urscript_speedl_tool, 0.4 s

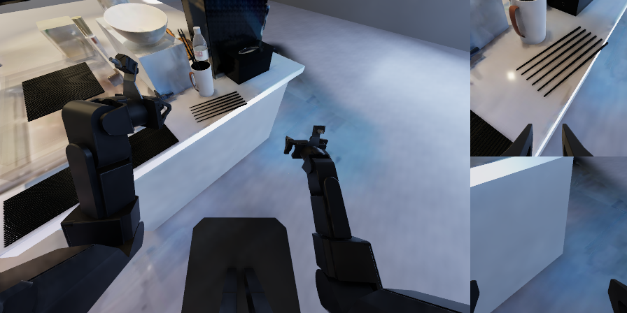R 265 436 335, 0 35 94, 100 1 -1, 99. L -204 255 312, 23 51 83, 97 -1 -26, 23. Base. Camera 451, 0 87 50, 100 0 0

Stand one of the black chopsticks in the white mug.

speedl(in_tool([0.000, 0.000, 0.000, 0.00, 0.00, 0.00]), a=5) # right
rq_move(2) # right
speedl(in_tool([0.000, 0.000, 0.000, 0.00, 0.00, 0.00]), a=5) # left
rq_move(196) # left
set_base([0.043, -0.026, 0.000])
